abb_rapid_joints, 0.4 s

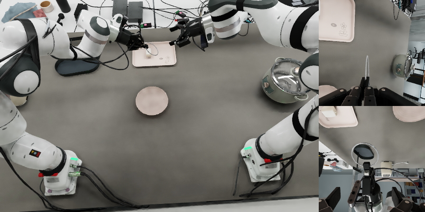R joints 17 6 12 -118 80 136 69, 524 -71 369, 11 87 -48, -99 12 -2, 89. L joints -22 18 -10 -110 -68 138 14, 548 53 287, 4 -79 -61, 7 -61 79, 4. Camera -202 19 1081, 44 -2 -90, -6 -100 -1
T_ROB_R: MoveAbsJ [17.4,5.7,11.6,-118.1,80.2,136.3,69.0], vmax, fine, tool0;
T_ROB_R: g_MoveTo 88.8;
T_ROB_L: MoveAbsJ [-21.7,17.6,-10.1,-109.6,-68.1,138.2,13.7], vmax, fine, tool0;
T_ROB_L: g_MoveTo 4.1;

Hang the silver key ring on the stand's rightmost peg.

T_ROB_R: MoveAbsJ [16.9,4.1,11.0,-119.2,77.2,135.5,72.0], vmax, fine, tool0;
T_ROB_L: MoveAbsJ [-28.9,8.3,-4.3,-119.9,-41.6,153.2,-25.9], vmax, fine, tool0;
T_ROB_L: g_MoveTo 0.4;
